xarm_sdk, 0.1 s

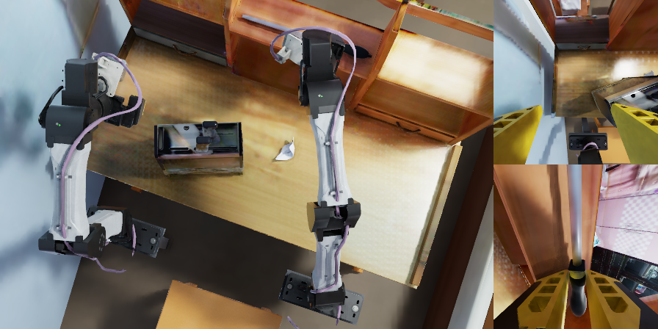R 547 -90 291, 76 -4 -65, 65 -1 76, 21. L 271 324 326, 49 1 -87, 0 -100 -1, 94. Camera 12 -63 1507, 17 5 -98, 31 -95 0
right.set_servo_cartesian([546.6, -89.7, 291.3, 130.5, 1.0, 88.1])
right.set_gripper_position(193)
left.set_servo_cartesian([270.6, 323.5, 325.9, -179.1, -29.3, -0.3])
left.set_gripper_position(850)

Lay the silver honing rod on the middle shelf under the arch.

right.set_servo_cartesian([559.7, -86.9, 292.2, 128.2, 0.1, 88.1])
right.set_gripper_position(0)
left.set_servo_cartesian([270.7, 323.5, 326.0, -179.2, -29.3, -0.3])
